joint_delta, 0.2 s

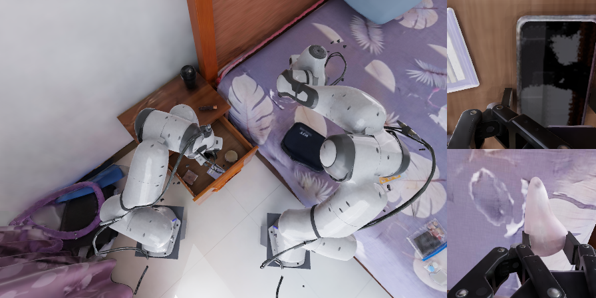R joints -18 25 22 -108 -5 138 -46, 665 -253 169, 13 10 -99, -77 64 -3, 44. L joints -20 51 2 -129 28 181 -2, 422 128 -169, 1 1 -100, 72 70 1, 89. Camera 10 18 1163, 31 1 -95, 7 -100 1

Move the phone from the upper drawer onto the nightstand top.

R500500500500500500500460 L502492499494499495500496
